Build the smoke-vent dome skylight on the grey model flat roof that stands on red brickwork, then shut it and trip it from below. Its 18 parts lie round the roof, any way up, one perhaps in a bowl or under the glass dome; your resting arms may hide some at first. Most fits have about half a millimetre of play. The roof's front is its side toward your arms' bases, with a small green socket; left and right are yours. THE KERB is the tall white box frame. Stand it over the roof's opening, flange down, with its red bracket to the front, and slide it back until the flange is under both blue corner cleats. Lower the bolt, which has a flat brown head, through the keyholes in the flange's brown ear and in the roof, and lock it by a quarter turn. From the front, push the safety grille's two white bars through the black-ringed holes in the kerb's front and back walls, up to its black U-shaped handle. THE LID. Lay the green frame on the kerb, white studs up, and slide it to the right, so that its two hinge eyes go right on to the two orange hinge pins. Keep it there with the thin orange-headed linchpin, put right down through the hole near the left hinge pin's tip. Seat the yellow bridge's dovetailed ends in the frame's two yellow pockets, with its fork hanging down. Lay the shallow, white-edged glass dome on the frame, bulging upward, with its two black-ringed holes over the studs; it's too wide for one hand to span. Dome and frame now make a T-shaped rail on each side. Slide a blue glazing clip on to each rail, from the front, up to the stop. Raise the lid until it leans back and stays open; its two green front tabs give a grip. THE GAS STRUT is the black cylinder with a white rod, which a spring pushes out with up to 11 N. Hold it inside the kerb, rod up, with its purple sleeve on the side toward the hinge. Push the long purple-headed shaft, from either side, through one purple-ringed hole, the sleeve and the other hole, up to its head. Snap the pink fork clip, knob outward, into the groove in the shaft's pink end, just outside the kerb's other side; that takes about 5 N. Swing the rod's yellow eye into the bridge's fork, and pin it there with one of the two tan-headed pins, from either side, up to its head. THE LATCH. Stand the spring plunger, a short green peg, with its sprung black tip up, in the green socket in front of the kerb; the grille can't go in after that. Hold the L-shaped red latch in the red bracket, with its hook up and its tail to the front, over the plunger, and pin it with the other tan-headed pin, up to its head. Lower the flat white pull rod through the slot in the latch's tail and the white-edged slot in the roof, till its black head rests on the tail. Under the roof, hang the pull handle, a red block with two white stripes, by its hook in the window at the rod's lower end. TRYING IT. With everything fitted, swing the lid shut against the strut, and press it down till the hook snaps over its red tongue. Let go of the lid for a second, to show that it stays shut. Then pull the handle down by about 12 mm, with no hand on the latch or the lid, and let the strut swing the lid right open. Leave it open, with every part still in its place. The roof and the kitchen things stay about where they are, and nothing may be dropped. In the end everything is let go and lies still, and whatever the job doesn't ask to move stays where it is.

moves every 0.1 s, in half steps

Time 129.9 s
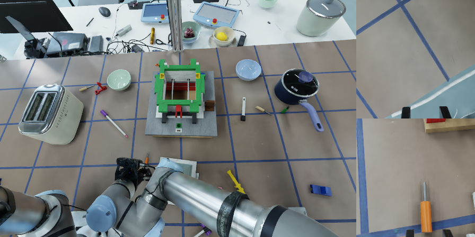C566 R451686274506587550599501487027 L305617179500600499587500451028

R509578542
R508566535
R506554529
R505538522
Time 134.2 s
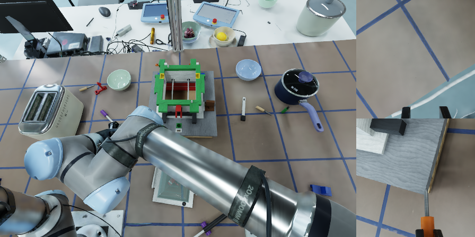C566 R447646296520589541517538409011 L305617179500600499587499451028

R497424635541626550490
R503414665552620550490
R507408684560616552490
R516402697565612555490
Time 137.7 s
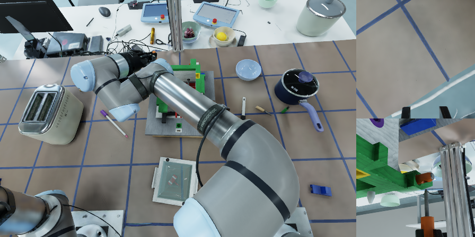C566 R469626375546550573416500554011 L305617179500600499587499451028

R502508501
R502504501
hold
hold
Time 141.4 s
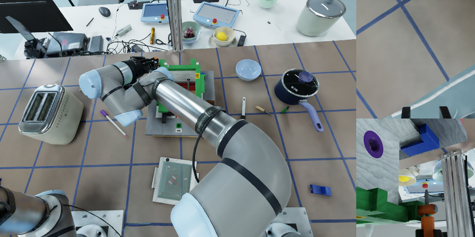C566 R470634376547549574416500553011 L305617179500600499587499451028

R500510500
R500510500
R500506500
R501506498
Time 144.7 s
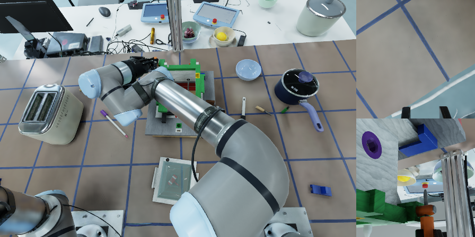C566 R469634376547549574416500554011 L305617179500600499587499451028

R498504499502500501514
R498502499502500501510
R498502499502500501510
R498504499500500500510
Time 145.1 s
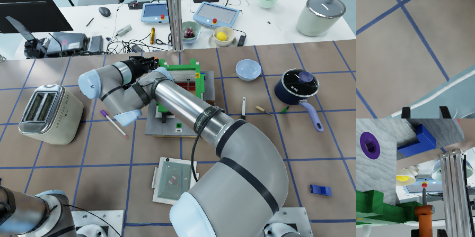C566 R469634376547548574416500554020 L305617179500600499587499451028

R493496486
R486486474
R473472454
R462456438
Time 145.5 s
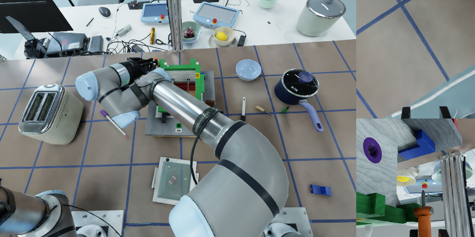C566 R467633373547549574416500554021 L305617179500600499587499451028

R479434442493498497500
R498414448487496494500
R553410452466490484500
R603414453446484475500
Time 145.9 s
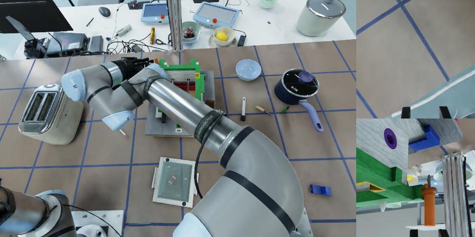C566 R467625367547552571415506552021 L305617179500600499587499451028

R651436440425478467500
R688460428411474463500
R700480406403470466500
R705492386399470471500
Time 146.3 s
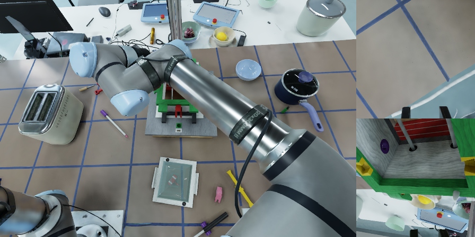C566 R486619359549566556413534536021 L305617179500600499587499451028

R699502366400470478500
R693506350402470483500
R681508335405470491500
R670508323407472496500
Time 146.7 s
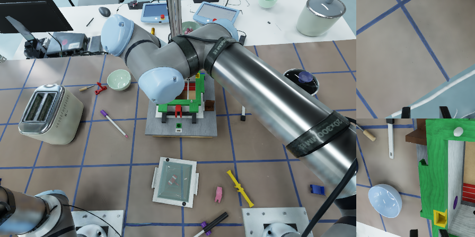C566 R507619345550579535414550511021 L305617179500600499587499451028

R657508310411472503500
R646508301413474508500
R632506292414474513500
R622506285416476518500
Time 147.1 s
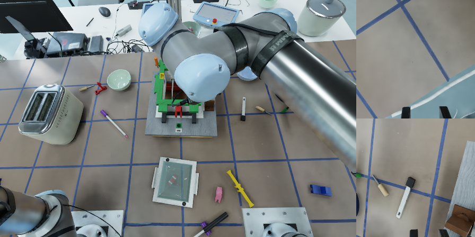C566 R526620323547588509414548483021 L305617179500600499587499451028

R607504279420478525500
R595502273423480528500
R578510270426482532500
R567518266429482535500
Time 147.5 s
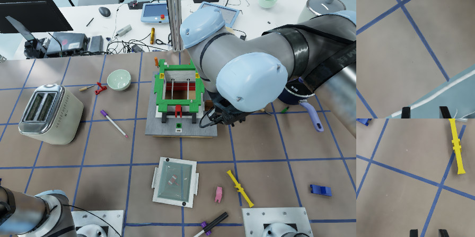C566 R539621293537590479413527460021 L305617179500600499587499451028

R550564292437486535500
R536606318447488533500
R522654371462492524500
R513688416476496518500
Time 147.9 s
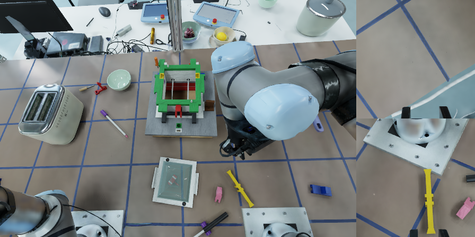C566 R544632271527588460413505451021 L305617179500600499587499451028

R507700452486498511500
R504702473493500506500
R503688484
R503674488
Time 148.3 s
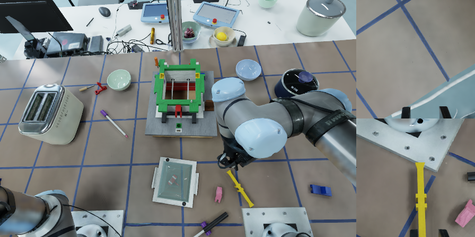C566 R545653268525587457413500451021 L305617179500600499587499451028

R502648490
R502628490
R502602492
R503580495
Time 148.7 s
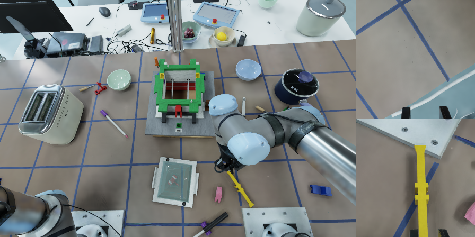C566 R545671267525587457413500451021 L305617179500600499587499451028

R503554495
R502534496
R502518496
R502510496
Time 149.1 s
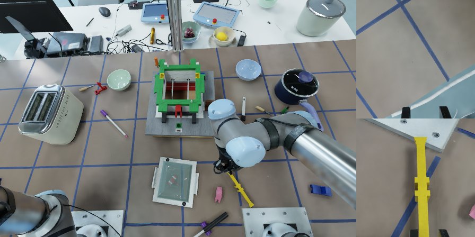C566 R545676267525587457413500451021 L305617179500600499587499451028

R501506498
R501504498
hold
hold
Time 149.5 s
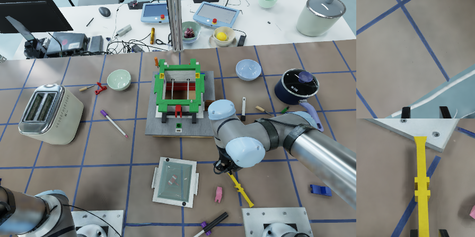C566 R545677266524587457413500451021 L305617179500600499587499451028

hold
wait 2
R508508488500500500518
R514516475500500500518
R527530455500500500518
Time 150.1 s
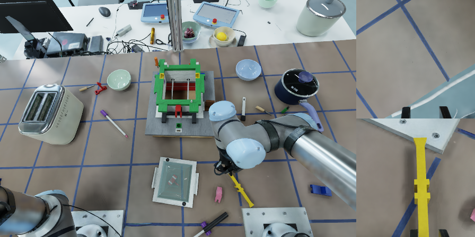C566 R546678265524587456413500451028 L305617179500600499587499451028

R537542440500500500518
R541550431
R542554429
R537558435
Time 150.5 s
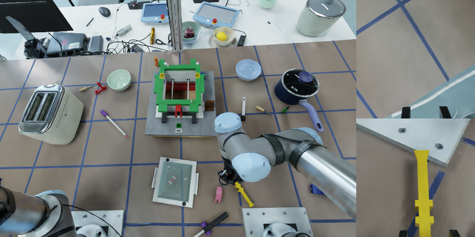C566 R550683257524587456413500451039 L305617179500600499587499451028

R532560446
R524554458
R519548469
R512534479
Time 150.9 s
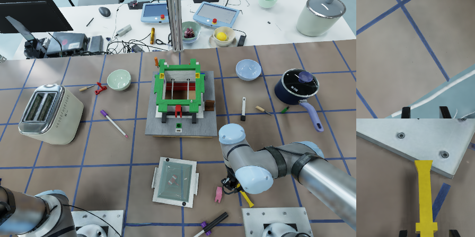C566 R553689252524587456413500451039 L305617179500600499587499451028

R508522488
R505512494
R504506497
hold
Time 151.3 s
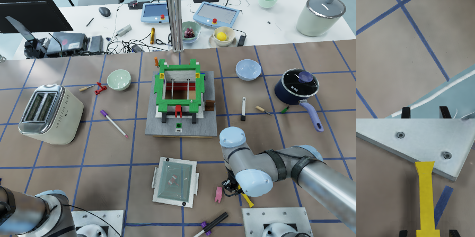C566 R554692250524587456413500451039 L305617179500600499587499451028

hold
hold
hold
hold
R499498502500500500461
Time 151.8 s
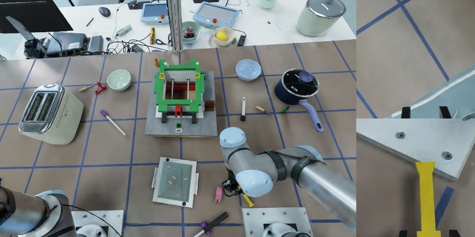C566 R554692250524587456413500451039 L305617179500600499587499451028

R499496502500500500461
R498498504502500501461
hold
R499500502502500501476
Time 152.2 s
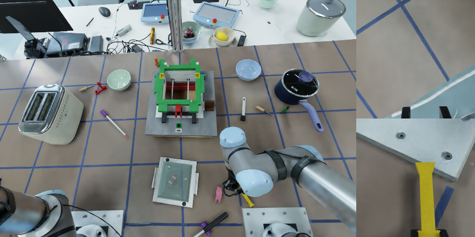C566 R554692250524587456413500451020 L305617179500600499587499451028

R499500502500500500480
R498500499500500500480
R498500499500500500480
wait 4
R501484498 L491500515499504502500
R503466499 L481500531498510504500
R503440499 L465500565499518506500
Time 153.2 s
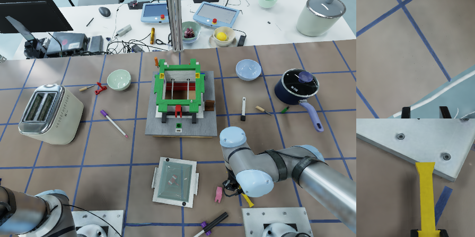C566 R554690250524587457413500451020 L304617181499600499586500450028

R502418501 L452500594501526507500
R501396503 L441500636502534510500
R501380503 L434500670501542512500
R500354504 L439500699502548514500
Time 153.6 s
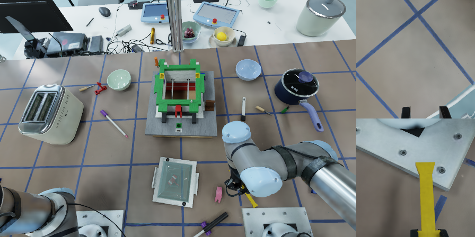C566 R554679251524587457413500451020 L297617195496600499579503439028

R500332504 L444500719504550515500
R499308502 L458500732505552513500
R500290500 L470498740507552514500
R502278496 L489498742508552512500
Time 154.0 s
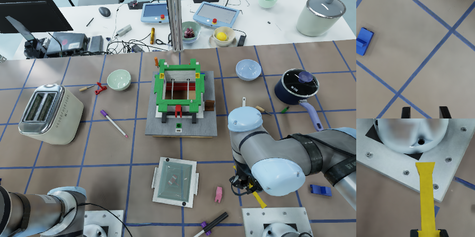C566 R554657252524587457413500451020 L292617222490599503564508423028

R502270496 L503498744509552513500
R495268506498488508490 L521498744510552511500
R485270517497476516490 L535498741510550511500
R466308548494450537490 L552498738510550511500
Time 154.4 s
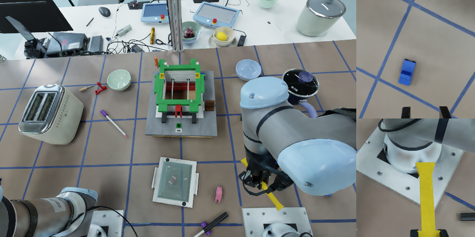C566 R553630253524587457415497447020 L293617251486599509545514412028

R451344577491426553490 L567498736511550510500
R438398601492406565490 L583498730511548510500
R430438617493394572490 L595498727512548508500
R426466626497386573490 L610498719512548508500
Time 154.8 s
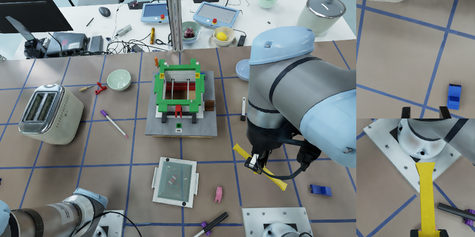C566 R546615263516591461442477422020 L302617279485598516526520405028

R423482632499382574490 L621498713513548506500
R422490634504378572490 L636498705513546506500
R424494635506376571490 L646498698514546504500
R425498633512376569490 L657496688512546503500
